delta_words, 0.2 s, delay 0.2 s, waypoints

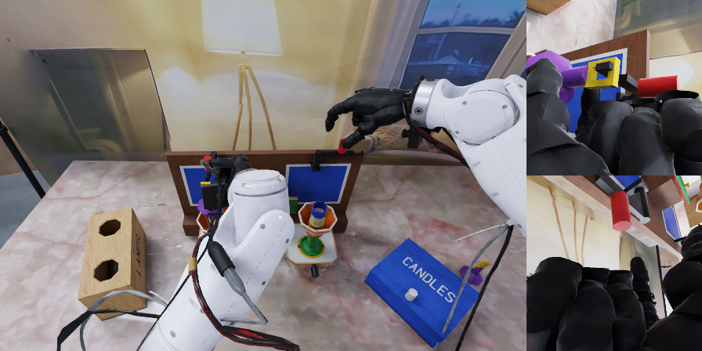R 161 353 481, -66 71 -24, 34 0 -94, 39, tips -21 -126 181, -18 -177 185, -18 -134 104, -4 -136 98, 14 -135 95. L -110 457 404, -59 81 1, 6 3 100, 27, tips 9 134 195, 10 173 183, 1 131 108, 14 131 99, 30 132 94. Camera 723, 0 70 71, 100 0 0

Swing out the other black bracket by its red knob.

R right 1 near 1 tipaway 0 close 1t500500500i500500500 L right 35 up 25 ccw 1 open 3i501499500
